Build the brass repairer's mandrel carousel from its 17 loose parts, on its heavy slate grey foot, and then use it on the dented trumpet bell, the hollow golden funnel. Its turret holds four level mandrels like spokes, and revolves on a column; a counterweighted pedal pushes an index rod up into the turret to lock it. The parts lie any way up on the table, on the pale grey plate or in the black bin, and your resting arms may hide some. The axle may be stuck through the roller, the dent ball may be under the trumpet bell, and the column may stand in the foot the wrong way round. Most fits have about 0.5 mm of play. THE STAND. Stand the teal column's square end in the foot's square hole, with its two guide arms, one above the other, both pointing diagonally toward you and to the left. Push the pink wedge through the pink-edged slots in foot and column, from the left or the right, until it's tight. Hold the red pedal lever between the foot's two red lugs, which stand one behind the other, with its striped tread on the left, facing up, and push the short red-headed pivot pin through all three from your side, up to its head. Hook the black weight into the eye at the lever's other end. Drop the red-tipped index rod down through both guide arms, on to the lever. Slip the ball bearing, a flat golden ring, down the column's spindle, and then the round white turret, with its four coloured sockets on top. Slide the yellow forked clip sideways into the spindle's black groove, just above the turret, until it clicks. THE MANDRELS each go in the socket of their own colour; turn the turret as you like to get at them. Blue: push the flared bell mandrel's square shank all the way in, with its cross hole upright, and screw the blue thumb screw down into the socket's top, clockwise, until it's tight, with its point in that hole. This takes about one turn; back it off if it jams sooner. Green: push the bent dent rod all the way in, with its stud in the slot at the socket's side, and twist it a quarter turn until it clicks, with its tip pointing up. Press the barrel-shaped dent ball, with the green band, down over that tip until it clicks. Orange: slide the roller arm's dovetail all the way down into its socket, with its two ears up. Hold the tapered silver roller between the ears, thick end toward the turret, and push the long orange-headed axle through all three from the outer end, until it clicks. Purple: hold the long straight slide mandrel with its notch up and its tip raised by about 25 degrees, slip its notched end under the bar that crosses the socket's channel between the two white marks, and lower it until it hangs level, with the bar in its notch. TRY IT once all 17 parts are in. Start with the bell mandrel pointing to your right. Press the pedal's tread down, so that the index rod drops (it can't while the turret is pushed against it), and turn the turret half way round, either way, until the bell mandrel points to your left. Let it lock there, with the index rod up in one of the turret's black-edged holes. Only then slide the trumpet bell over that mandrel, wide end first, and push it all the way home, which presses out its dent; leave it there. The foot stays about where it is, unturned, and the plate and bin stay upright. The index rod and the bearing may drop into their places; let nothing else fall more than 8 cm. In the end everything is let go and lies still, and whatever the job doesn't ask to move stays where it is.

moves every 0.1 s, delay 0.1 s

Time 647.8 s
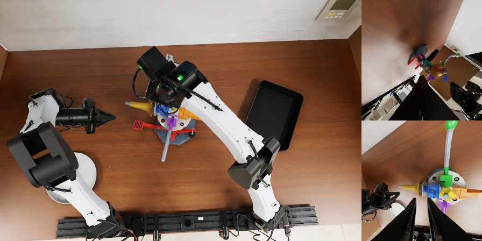C569 R487671331477592533593530480022 L445696328584550521527428564000

L504533522520524508500
L507533520519524508500
L509533519519524508500
L514531517518525507500
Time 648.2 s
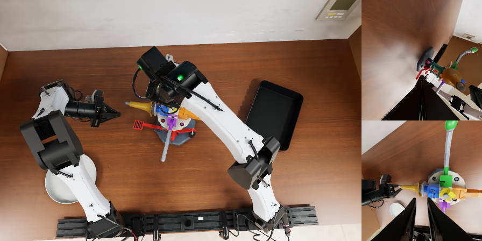C569 R487671331477592533593530480022 L447706334584553511544421542000

L517530516517525507500
L521528515516525506500
L524526514515525506500
L529524511513526505500
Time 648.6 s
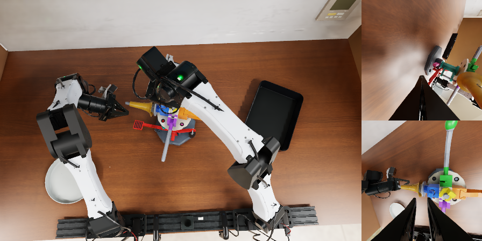C569 R487671331477592533593530480022 L453713338582558499557420518000

L531523509512525505500
L522519507509519503500
L520515504507515502500
L518513503506512502500
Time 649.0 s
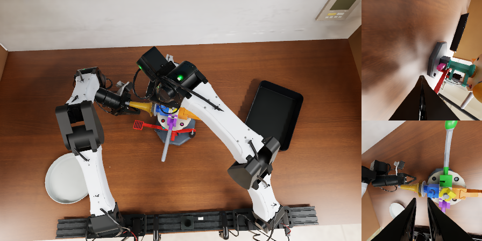C569 R487671331477592533593530480022 L463717339578561486561421496000

L517512503505510502500
L518512504504508501500
L516511505503506500500
L511511505503504500500
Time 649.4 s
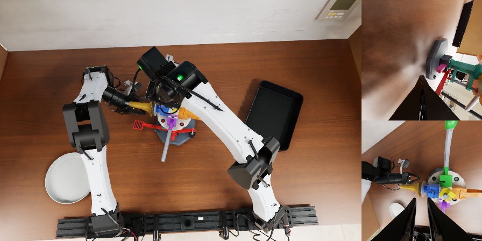C569 R487671331477592533593530480022 L468718339575563481562422489000

L510511505502503500500
L510510504502503500500
L510510503
L511510503
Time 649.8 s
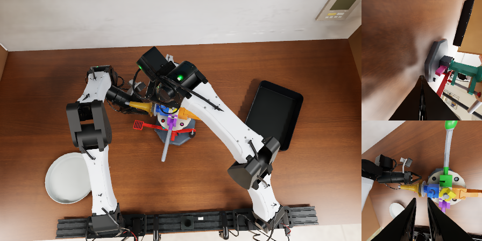C569 R487671331477592533593530480022 L471719339575563480562423486000

L511510502
L508509501
L506508499
L504508499
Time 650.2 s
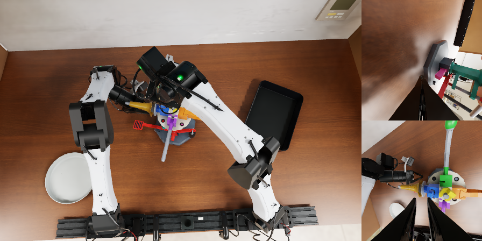C569 R487671331477592533593530480022 L473719340574564481562423484000

L504508499
L504507500
L504508500
L504507499
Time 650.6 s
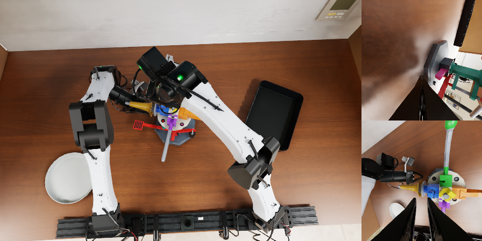C569 R487671331477592533593530480022 L473719340574564481562423484000

L503507499
L502506499
L501504499
hold
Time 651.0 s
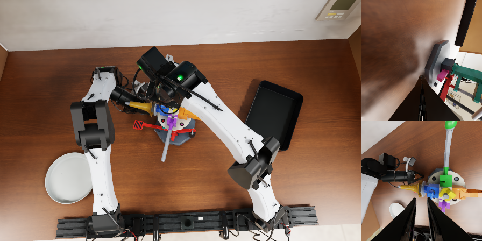C569 R487671331477592533593530480022 L474721340574564480562423484000

hold
hold
L504500498
L508501496
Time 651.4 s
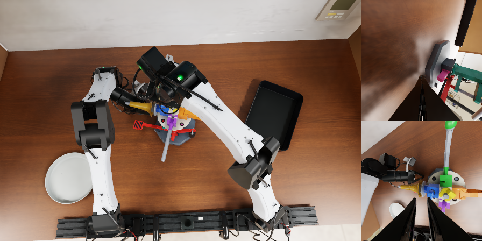C569 R487671331477592533593530480022 L474722340575563480562423484000

L510500494
L511495494
L509492496
L507491496
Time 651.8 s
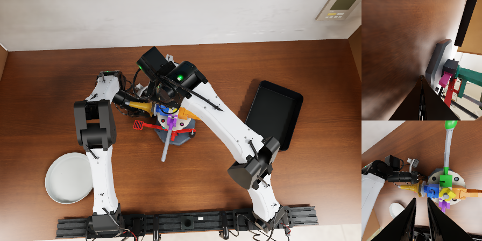C569 R487671331477592533593530480022 L477724337576561479560421487000

L507492496502501503500
L506491496502501503500
L507492495502501503500
L509492494502502503500
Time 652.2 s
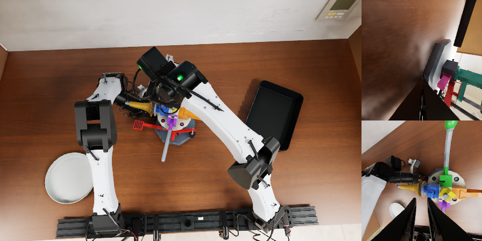C569 R487671331478592533593530480022 L479724337577561480560421487000

L511492493501502503500
L513492493501503502500
L513492493501503502500
L512492493501504502500
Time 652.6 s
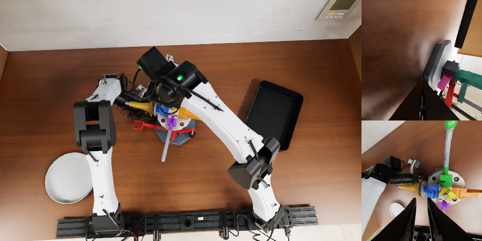C569 R487671331478592533593530480022 L479724337576562482561422487000

L512492493501504501500
L512492493501504501500
L512492493500504501500
L512492493500504501500
L512492493500504501500
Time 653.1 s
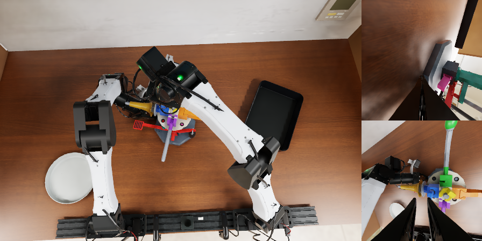C569 R487671331478592533593530480022 L479724337576563483562422487000

L512492494500504500500
L512492494500503499500
L512492494500503499500
L512492494500503499500
L512492494500503499500
L512492494500503499500
L515493493500503499500
L517493491500503499500
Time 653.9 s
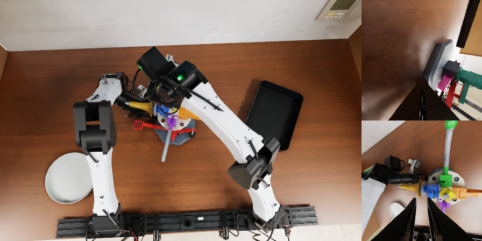C569 R487671331478592533593530480022 L479724336574565482563424486000

L520493489499503498500
L523494488499503498500
L526495486498503497500
L529495485498504497500
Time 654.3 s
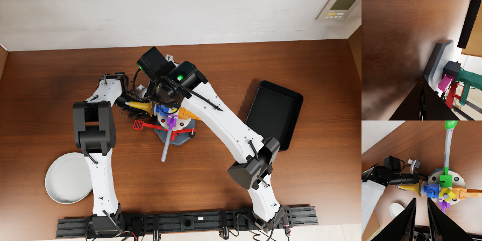C569 R487671331478592533593530480022 L479724336573566484565425485000

L531495483497504496500
L532495482497504496500
L533495481496504495500
L533495481496504495500
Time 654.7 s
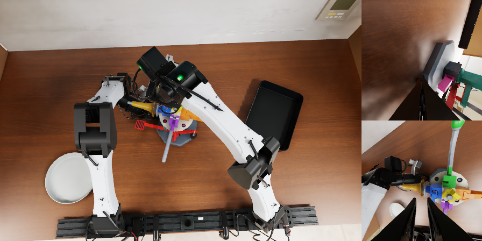C569 R487671331478592533593530480022 L482724335572568485566426484000

L532495481496504495500
L531495482496504495500
L530495482495504495500
L529495482495503495500
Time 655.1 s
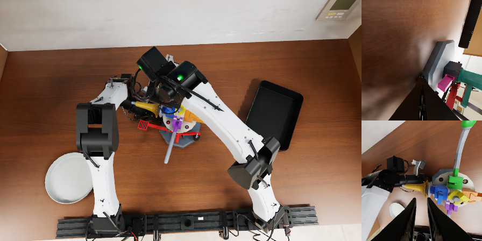C569 R487671331478592533593530480022 L485724334572568485566426483000

L527495484496503495500
L525495485496503495500
L521495487496503495500
L517495489496504494500
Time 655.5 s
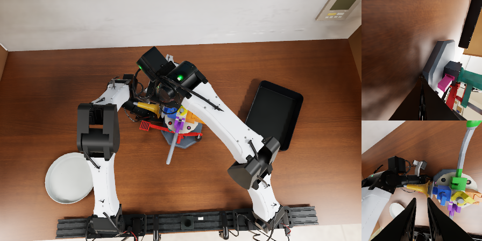C569 R487671331478592533593530480022 L486724333572568485566427484000

L515495490496504494500
L512495492496504494500
L510495497498503494500
L511495498499503494500
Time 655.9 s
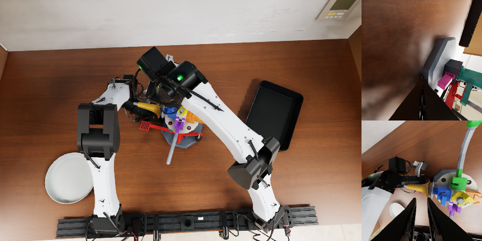C569 R487671331478592533593530480022 L486724332571568482566427485000

L511495498499502494500
L511495498499502494500
L511495498499502494500
L511495498499502494500
L511495498498502494500
L511495498498502494500
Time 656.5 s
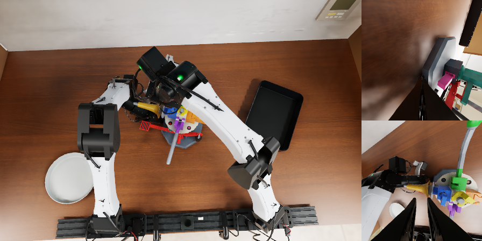C569 R487671331478592533593530480022 L486724332571568482566427484000

L512495499499502494500
L511495499499501494500
L512495499499501494500
L511495499499501494500
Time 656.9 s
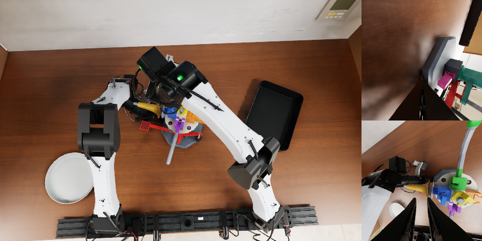C569 R487671331478592533593530480022 L486724332571568481566427485000

L511496499499501494500
L511496499499501494500
L504497502500501497500
L497498505501501499500
L496497509500502497500
L494496513500502494500
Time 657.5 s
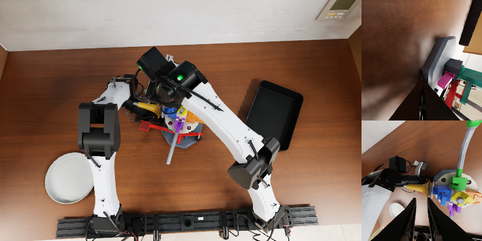C569 R487671331478592533593530480022 L486724332571567480566426485000

L492494516501502491500
L489493518502501488500
L488488516503501487500
L487485514504501487500
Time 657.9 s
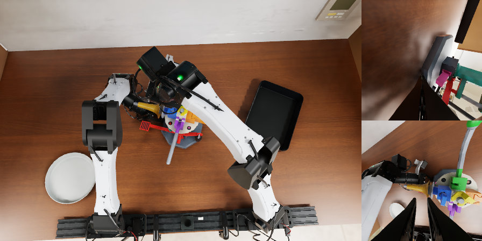C569 R487671331478592533593530480022 L486723332575560472560420489000

L488484510505501489500
L489485507506502491500
L491489504506503494500
L492492504506503497500
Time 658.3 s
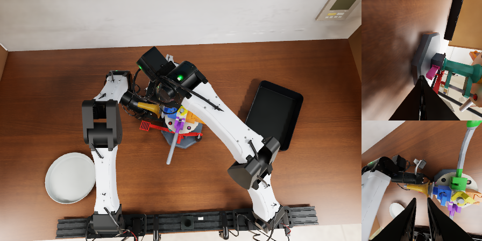C569 R487671331478592533593530480022 L486718331581550468549414489000

L493495503506502499500
L494498503505502500500
L495498502504502500500
L495498501504502501500
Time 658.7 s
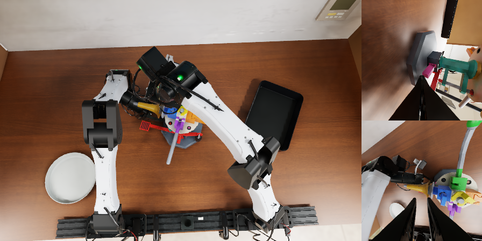C569 R487671331478592533593530480022 L486716331581548467546412486000

L496498501504501501500
L496499501503501501500
L495498502503500501500
L493498503503500501500
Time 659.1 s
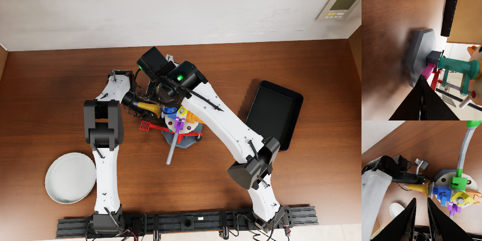C569 R487671331478592533593530480022 L488716330581548465546412485000

L492498503503499501500
L491498504503499501500
L491498504503499502500
L491498504504499502500
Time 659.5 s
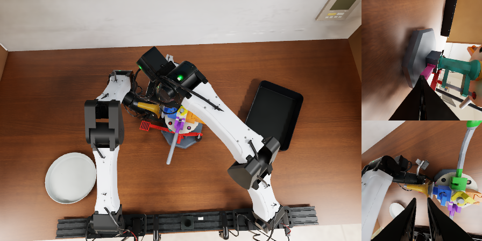C569 R487671331478592533593530480022 L488716329581547465545412485000

L491498504503500502500
L493496502
L494495503
L495495504503500501500
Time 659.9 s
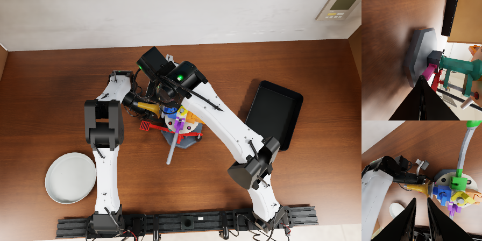C569 R487671331478592533593530480022 L488717329580548465546412485000

L496495503
L498494503
L500495503
L500497502
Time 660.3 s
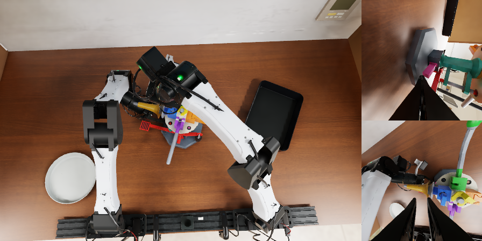C569 R487671331478592533593530480022 L486717330580549466547413483000

L500498501
L500499501
hold
hold
hold
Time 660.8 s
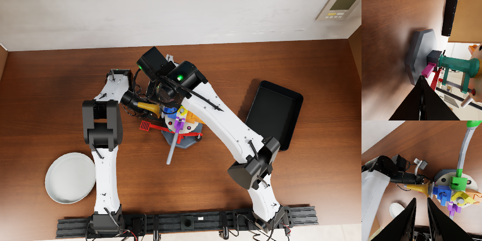C569 R487671331478592533593530480022 L486716330580550466546413482000

hold
L503501498
L505501497
L507501496
L507503494
L508505492496499500500
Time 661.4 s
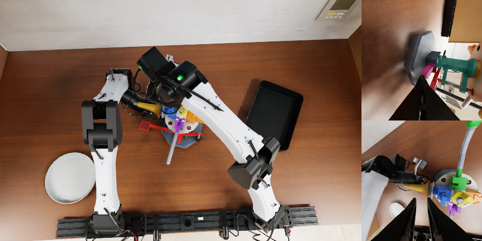C569 R487671331478592533593530480022 L486715331580551468546414480000

L510505491496499500500
L512504491496500500500
L514502490496500500500
L514503491496500499500
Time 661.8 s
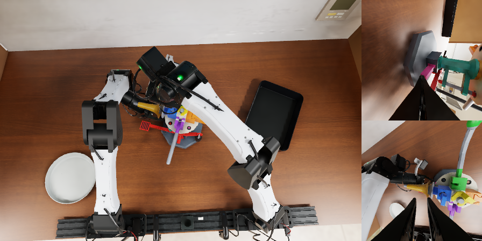C569 R487671331478592533593530480022 L487716330580551468547414479000

L513503491495499499500
L511504492495499499500
L509503492496499499500
L508502493496499499500
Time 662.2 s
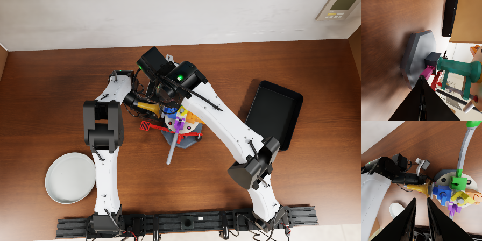C569 R487671331478592533593530480022 L489716330579552468548414480000

L508502493496499499500
L508502493496500499500
L508502493496500498500
L508502493497500498500
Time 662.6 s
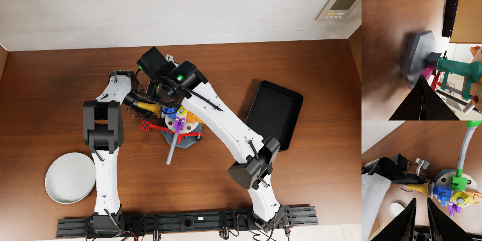C569 R487671331478592533593530480022 L489716330580552468548414480000

L508502494497500498500
L507502494497500499500
L507502494497500499500
L507501495497501499500
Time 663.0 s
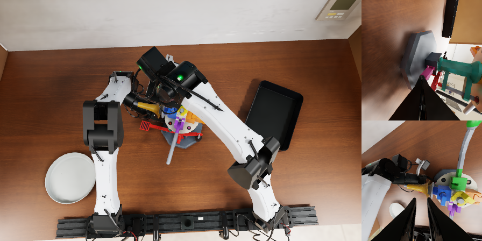C569 R487671331478592533593530480022 L489716330580552469548414481000

L507501495497501498500
L507502495497501498500
L507501495497501498500
L507502495497501498500
L507501495497501498500
L507502495497501498500
L507502495497501498500
L507502495497501498500
R500501500 L500502499497499498500
R501501501 L493503503497498498500
L489504506498497498500
L485506510499496498500
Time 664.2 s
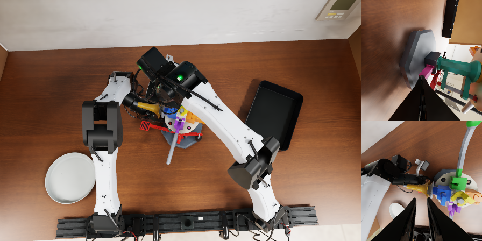C569 R487671331478592533593530480022 L489715329580550469548414484000

R495499499502498504500 L478510516502493500500
R490498498503495508500 L470513517502491501500
R486498496503494508500 L461513519501487502500
R482496495503494508500 L454513518500484502500
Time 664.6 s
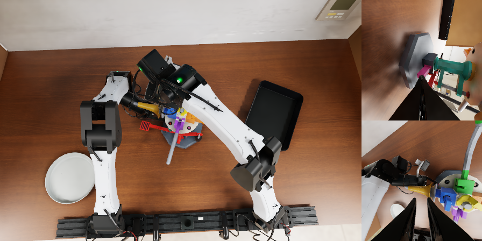C569 R485673332474590535592534482022 L487714331583548473546412485000

R480500498503495506500 L451511515499484503500
R479506497502496504500 L450506513500485505500
R483505495501496503500 L462502511501489505500
R486512495498497501500 L465499510502490505500
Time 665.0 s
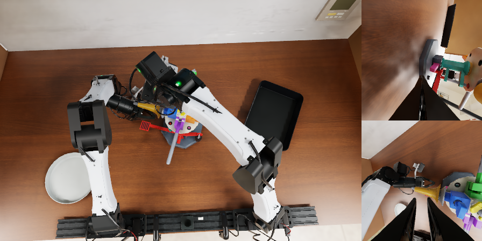C569 R480674334467587538590541486022 L476717334586548484548412495000

R488516497497498500500 L465497511503491506500
R488517498497499500500 L468497510503493506500
R489522498496499498500 L468497509503493506500
R490526497494499497500 L470498508503495507500
